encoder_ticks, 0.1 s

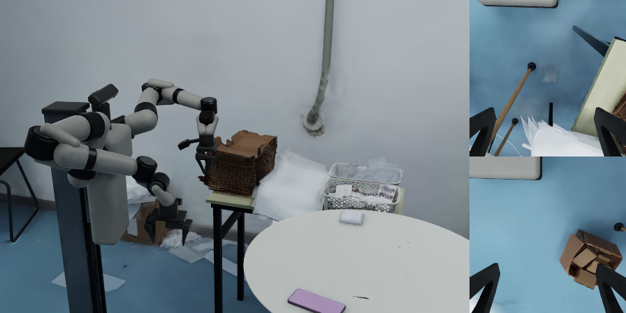R joints -72 98 -77 -138 2 27 -68, 322 -276 83, -5 3 -100, 100 3 -5, 89. L joints -23 100 -3 -140 -1 -56 -76, 351 216 135, 1 -5 -100, -3 100 -5, 89. Torso joints 520. Base. Camera 704 -1634 865, -12 93 -34, 99 13 0
1230,3167,1174,473,2073,2358,1270,89,1789,3189,2015,457,2041,1409,1181,89,520,0,0,2048

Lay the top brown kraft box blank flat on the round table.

1200,3236,1200,511,2089,2265,1222,89,1711,3319,1972,523,2081,1359,1273,80,520,0,0,2047
